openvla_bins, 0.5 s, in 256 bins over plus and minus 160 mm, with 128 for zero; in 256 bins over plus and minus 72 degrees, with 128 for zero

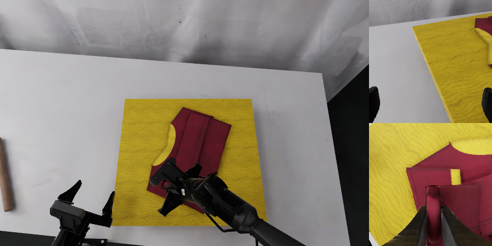R -40 186 725, -42 17 89, 61 -68 41, 12. L -258 197 717, 24 -69 68, 96 29 -5, 98. Camera 899, 0 -42 -91

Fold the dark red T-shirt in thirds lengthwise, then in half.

141 81 94 116 121 174 18 128 128 128 128 128 128 255
